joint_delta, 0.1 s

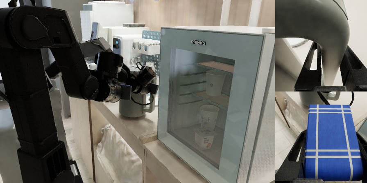R joints 38 90 -20 -44 13 -5, 255 -80 246, 58 72 -37, 78 -63 0, 52. L joints -37 146 -94 -9 59 -33, 516 122 166, 82 47 -31, 47 -88 -9, 20. Camera -4 -720 494, 43 84 -33, 89 -45 1

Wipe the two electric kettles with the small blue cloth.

R500500500500500500459 L501499505494502478480
